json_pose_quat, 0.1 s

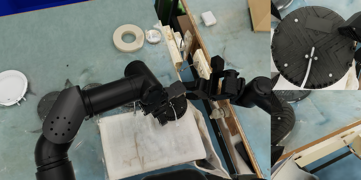R 422 -214 41, 29 49 -82, -40 -72 -57, 65. L 370 -87 9, 5 -13 -99, -96 -29 -1, 94. Camera 155 54 889, 36 -9 -93, -23 -97 0
{"right": {"position": [0.422, -0.214, 0.041], "rotation": [0.288, -0.923, 0.240, -0.082], "gripper": 0.065}, "left": {"position": [0.370, -0.087, 0.009], "rotation": [0.037, 0.803, -0.593, 0.056], "gripper": 0.094}}

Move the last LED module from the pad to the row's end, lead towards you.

{"right": {"position": [0.432, -0.213, 0.044], "rotation": [0.296, -0.918, 0.249, -0.081], "gripper": 0.062}, "left": {"position": [0.382, -0.102, 0.013], "rotation": [0.049, 0.802, -0.591, 0.069]}}
